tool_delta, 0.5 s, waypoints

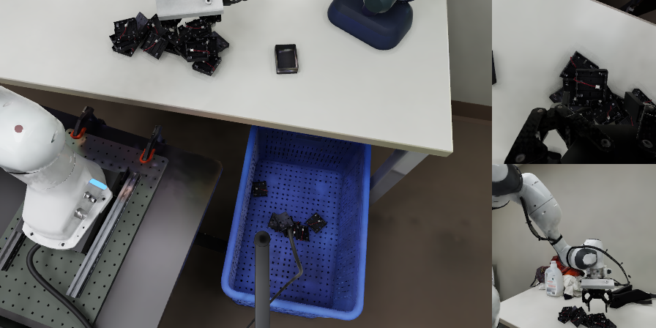R -132 705 650, 1 100 -1, -99 1 -13, 79. Camera 831, 0 92 39, 100 0 0

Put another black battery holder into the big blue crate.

R492502557499500499499
